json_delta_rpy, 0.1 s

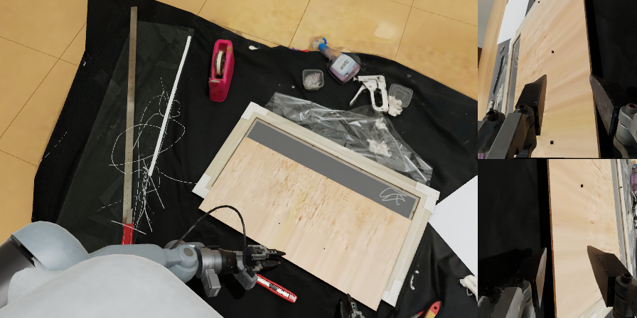R 346 -190 55, 68 51 -53, 57 8 82, 39. L 325 20 66, 66 -64 -39, -57 -8 -82, 39. Camera 111 -2 1187, 31 25 -92, 62 -78 0

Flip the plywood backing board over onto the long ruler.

{"left": {"position": {"x": -0.1, "y": -0.5, "z": -1.1}}}
